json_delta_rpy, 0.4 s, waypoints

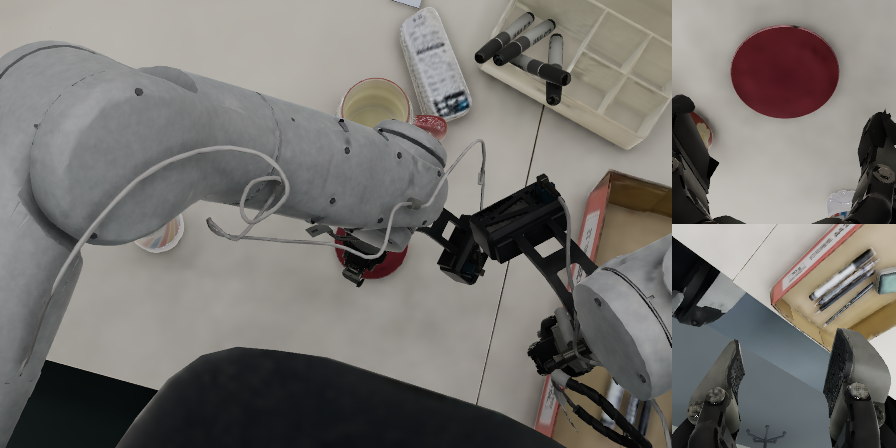R 283 -176 295, 0 -1 -100, 71 -71 0, 59. L 367 13 52, 0 0 -100, -98 17 0, 103. Camera 183 5 1018, 19 6 -98, 28 -96 0

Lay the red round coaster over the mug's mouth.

{"right": {"position": {"x": 0.1, "y": 0.1, "z": 0.1}, "grip": 0.50}, "left": {"position": {"x": -1.4, "y": 1.1, "z": -41.6}, "rotation": {"roll": -0.1, "pitch": 0.0, "yaw": 0.2}, "grip": 0.87}}
